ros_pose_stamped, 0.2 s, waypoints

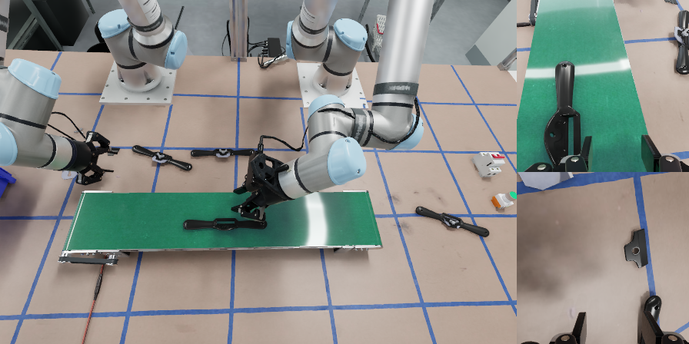R 398 -366 54, -43 18 -88, -86 20 46, 50. L 547 3 112, -8 -65 -75, -99 11 1, 46. Camera 808 13 706, -50 7 -86, 3 100 6
right_pose: {position: {x: 0.3976, y: -0.3664, z: 0.0540}, orientation: {x: 0.595, y: -0.767, z: -0.211, w: 0.118}}
right_gripper: {position: 0.0499}
left_pose: {position: {x: 0.5465, y: 0.0027, z: 0.1119}, orientation: {x: 0.627, y: -0.695, z: 0.231, w: 0.266}}
left_gripper: {position: 0.0457}

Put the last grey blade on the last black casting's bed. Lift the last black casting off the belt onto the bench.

right_pose: {position: {x: 0.4051, y: -0.4237, z: 0.0531}, orientation: {x: 0.780, y: -0.598, z: -0.175, w: 0.049}}
left_pose: {position: {x: 0.5962, y: 0.0530, z: 0.1196}, orientation: {x: 0.646, y: -0.676, z: 0.244, w: 0.257}}
